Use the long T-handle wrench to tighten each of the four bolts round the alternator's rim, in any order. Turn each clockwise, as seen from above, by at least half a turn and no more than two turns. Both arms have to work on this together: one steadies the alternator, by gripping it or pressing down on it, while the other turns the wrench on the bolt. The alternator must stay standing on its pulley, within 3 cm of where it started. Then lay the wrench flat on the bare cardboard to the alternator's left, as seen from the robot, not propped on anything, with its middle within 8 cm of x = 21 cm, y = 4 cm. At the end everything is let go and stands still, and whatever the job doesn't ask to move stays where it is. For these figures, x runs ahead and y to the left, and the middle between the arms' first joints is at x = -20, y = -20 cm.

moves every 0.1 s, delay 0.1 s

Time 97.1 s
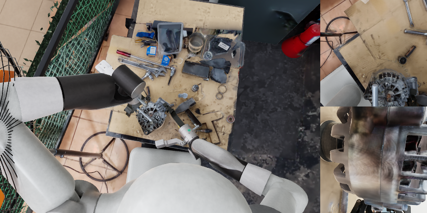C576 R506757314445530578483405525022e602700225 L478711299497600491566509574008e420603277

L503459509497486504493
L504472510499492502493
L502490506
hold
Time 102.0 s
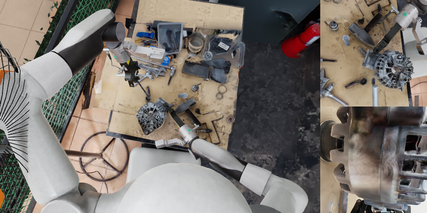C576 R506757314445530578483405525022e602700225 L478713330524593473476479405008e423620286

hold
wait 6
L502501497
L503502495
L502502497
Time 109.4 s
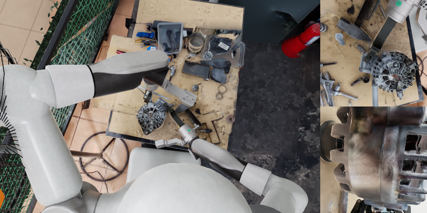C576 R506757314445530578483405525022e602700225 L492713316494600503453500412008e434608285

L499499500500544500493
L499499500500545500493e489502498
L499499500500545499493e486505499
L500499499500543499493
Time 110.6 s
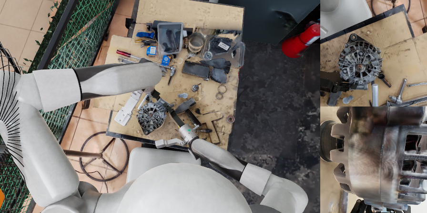C576 R506757314445530578483405525022e602700225 L491713315502600505418499557008e425613284

L500500499500524499493
L501500499499524499493
L500500499499524499493e492515502
L500500498499524499493e495508500
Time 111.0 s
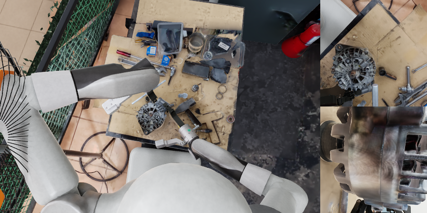C576 R506757314445530578483405525022e602700225 L491713315504600504445499584008e421619285

L500500498499524500493
L500500498499525500493
L499500498500526500493
L499500497500529499493e514465493
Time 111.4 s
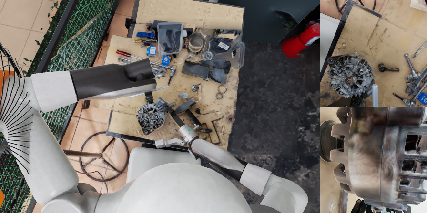C576 R506757314445530578483405525022e602700225 L491713315506600502479499598008e421620285

L498500498500530500493e518463493
L495499499500532502493
L496499499500533502493
L497499500500535501493
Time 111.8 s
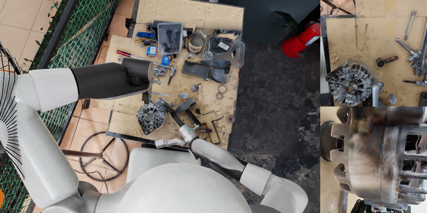C576 R506757314445530578483405525022e602700225 L491713315507600500525499597008e425610283

L498499500500537501493
L498500500500530501493
L499500501500522501493
L495500505497505497493
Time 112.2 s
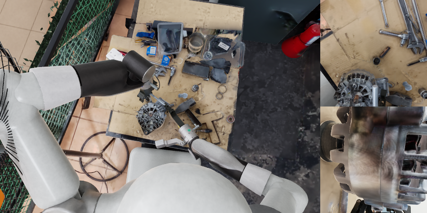C576 R506757314445530578483405525022e602700225 L491713315506600497567499575008e428607283

L491501508494491494493
L487502510492490491493
L486503510492493490493
L491503506496496494514
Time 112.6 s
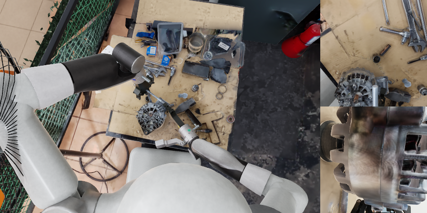C576 R506757314445530578483405525022e602700225 L487713318515598489563499578008e423610283

L496502502499498499509
L500500500500500500507
hold
hold
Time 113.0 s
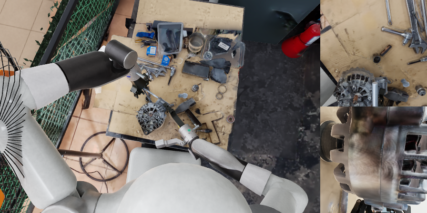C576 R506757314445530578483405525022e602700225 L486713319518597487560499580017e421612282

hold
L494496505501500503500
L487491510503500506500
L484488514503500504500
L484487514
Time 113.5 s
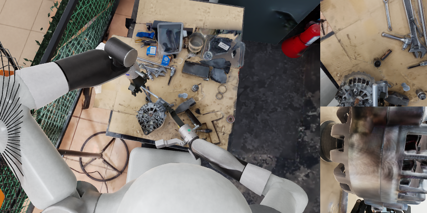C576 R506757314445530578483405525022e602700225 L483711321514598489561500579017e421611282

L489493510500500500484
L496497504500500500484
L499500500500500500492
L499500500500499500493
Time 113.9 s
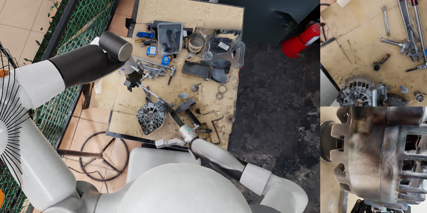C576 R506757314445530578483405525022e602700225 L480709324514598489561500579008e420610281

L499500500500500500493
L499500500500500500493
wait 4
L505498497503500504493
L510495493506500508493
L515493490508501509493
L516493490507501509493
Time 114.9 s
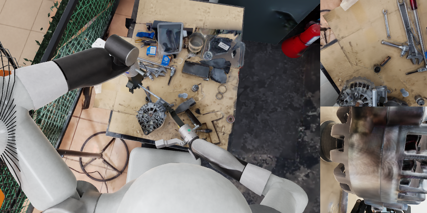C576 R506757314445530578483405525022e602700225 L482708322507600495560500580008e423607281

L511490494504501505493
L506488498
L497490502500499500493
L491493505498497500493
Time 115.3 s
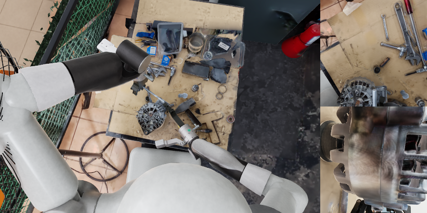C576 R506757314445530578483405525022e602700225 L484704320500600499560500580008e427603280

R500500500500500500519 L480497511496493499493
R500500500500500500519 L472501515495491498493
R500499499500500500516 L470503514494490499493
R501494495501500500512 L471505514494490499493
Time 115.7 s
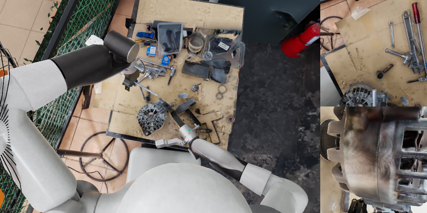C576 R506757314446531578483405526037e603700225 L475703324501600494552505585008e423605279

R503491492501499501509 L470506515494490499493
R504491490501499501506 L468506515494490500493
R502494493 L480504510496493500493
R504490489 L480508506494491500493
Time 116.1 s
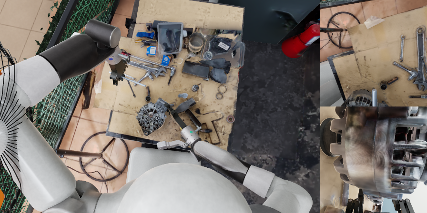C576 R508755312446531578483405526047e606698223 L463705330503599486541512591008e420609280

R509484483 L474512505491487500493
R512479480 L479518496490484501493
R512477481 L492521485490484502493
R512471484 L499524478490486502493e494520505
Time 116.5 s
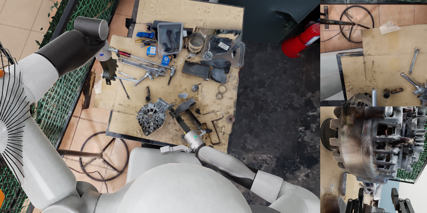C576 R512749306446530578483405525047e611694219 L455710330505597475523523595008e419614283

R513468486 L500525477490486502493e492522505
R508477492 L502516484493491500493
R505485495 L503518484493492501493
R504486495 L504525482492489503493
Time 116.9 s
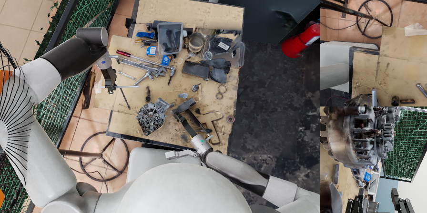C576 R517740301445531578483405525047e618688216 L455718322508593465505535594008e417620284

R503488496 L502523485493492503493
R501493498 L501523485493493503493e498522504
R499496499 L502527483492490503493e497526504
R499497499 L503524483493491501493
